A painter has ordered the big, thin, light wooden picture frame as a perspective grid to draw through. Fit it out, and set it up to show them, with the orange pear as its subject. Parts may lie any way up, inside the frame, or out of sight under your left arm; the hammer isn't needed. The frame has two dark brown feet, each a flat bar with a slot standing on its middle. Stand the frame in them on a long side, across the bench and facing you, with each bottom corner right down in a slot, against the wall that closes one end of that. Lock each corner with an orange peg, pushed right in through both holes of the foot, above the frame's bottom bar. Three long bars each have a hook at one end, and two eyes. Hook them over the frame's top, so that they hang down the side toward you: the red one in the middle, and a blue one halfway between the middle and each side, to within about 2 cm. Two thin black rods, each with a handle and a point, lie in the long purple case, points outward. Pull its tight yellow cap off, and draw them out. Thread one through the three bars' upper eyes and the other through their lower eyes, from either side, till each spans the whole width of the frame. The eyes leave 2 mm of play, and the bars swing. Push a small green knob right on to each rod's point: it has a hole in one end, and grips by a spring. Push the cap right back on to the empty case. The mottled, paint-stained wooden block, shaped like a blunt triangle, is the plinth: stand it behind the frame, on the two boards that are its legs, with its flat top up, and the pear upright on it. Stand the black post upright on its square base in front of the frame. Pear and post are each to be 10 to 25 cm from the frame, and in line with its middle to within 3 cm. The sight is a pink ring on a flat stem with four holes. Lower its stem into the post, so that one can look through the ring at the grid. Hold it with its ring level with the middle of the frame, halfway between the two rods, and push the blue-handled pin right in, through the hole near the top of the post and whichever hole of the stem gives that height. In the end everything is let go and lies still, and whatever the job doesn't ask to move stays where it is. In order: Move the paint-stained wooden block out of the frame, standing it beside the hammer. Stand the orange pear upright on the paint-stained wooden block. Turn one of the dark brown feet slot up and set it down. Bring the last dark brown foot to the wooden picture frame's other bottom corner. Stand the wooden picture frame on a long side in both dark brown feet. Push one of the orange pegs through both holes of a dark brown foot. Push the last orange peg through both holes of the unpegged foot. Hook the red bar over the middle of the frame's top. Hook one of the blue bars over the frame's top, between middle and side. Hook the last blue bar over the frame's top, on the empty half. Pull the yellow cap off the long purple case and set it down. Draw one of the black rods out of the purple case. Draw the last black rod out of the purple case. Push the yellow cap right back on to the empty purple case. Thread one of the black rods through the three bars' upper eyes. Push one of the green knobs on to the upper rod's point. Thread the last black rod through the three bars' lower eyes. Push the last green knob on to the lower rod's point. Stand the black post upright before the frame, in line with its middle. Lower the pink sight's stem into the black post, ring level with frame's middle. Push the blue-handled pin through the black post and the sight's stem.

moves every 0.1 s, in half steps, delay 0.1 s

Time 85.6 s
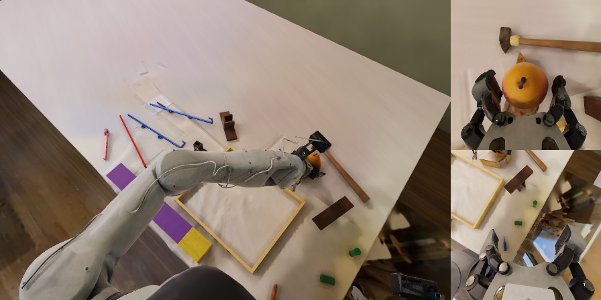C560 R590667256514570569598500480121e578641136 L581706361564564543556500417103e468636318

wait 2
L493486495
L483472489
L466444475501502502500
L455428458501504506500
L446444422499512521500
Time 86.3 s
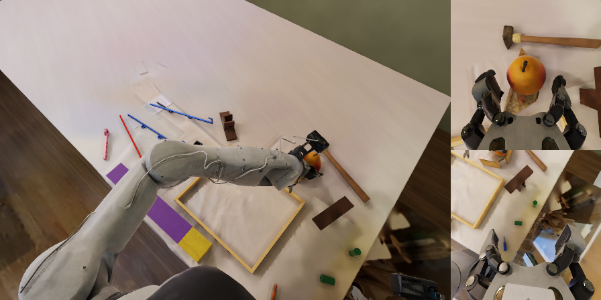C560 R590667256514570569598500480121e578641136 L575700357562565543556502417103e463632320

L441470395499518532500
L471488375494514528500
L500492371491506521500
L527498366485500515500
L539496376485496510500
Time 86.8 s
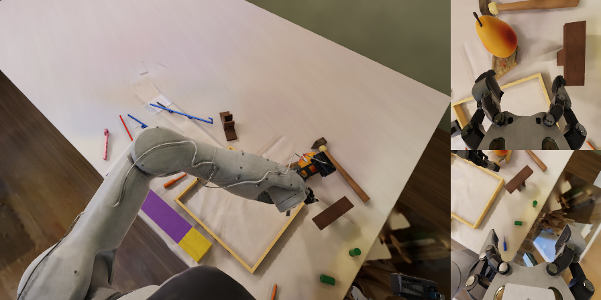C560 R590667256514570569598500480121e578641136 L567696330549580534549508413103e462620320

L540498396487494505500
L538502408487494505500
L531510430488494504500
L527512443492496502500
L516518471e524500476
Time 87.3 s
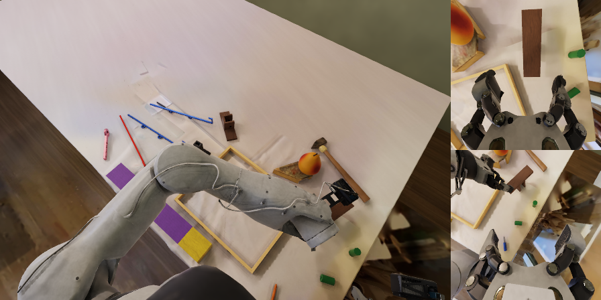C560 R590667256514570569598500480121e578641136 L576697306543586528553501415103e475621311

L511520492e516496483
L506510508
L502502504
hold
hold
